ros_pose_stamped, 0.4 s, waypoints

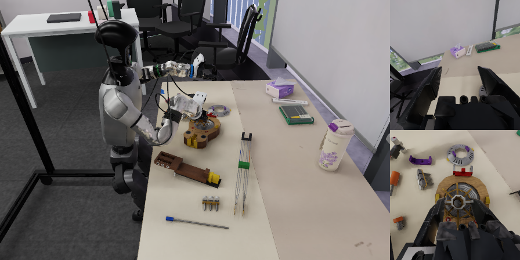R 296 70 81, 26 64 -72, 92 -40 -2, 48. L 373 334 177, 97 20 -14, 16 -94 -29, 69. Camera 257 -963 768, 1 81 -59, 100 -2 0
right_pose: {position: {x: 0.2964, y: 0.0696, z: 0.0808}, orientation: {x: -0.777, y: -0.504, z: -0.309, w: 0.214}}
right_gripper: {position: 0.0479}
left_pose: {position: {x: 0.3728, y: 0.3343, z: 0.1768}, orientation: {x: -0.755, y: 0.034, z: -0.634, w: 0.164}}
left_gripper: {position: 0.0690}

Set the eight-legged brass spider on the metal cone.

right_pose: {position: {x: 0.3129, y: 0.0743, z: 0.0777}, orientation: {x: -0.787, y: -0.485, z: -0.322, w: 0.204}}
right_gripper: {position: 0.0328}
left_pose: {position: {x: 0.3729, y: 0.3340, z: 0.1770}, orientation: {x: -0.754, y: 0.034, z: -0.635, w: 0.162}}
left_gripper: {position: 0.0682}
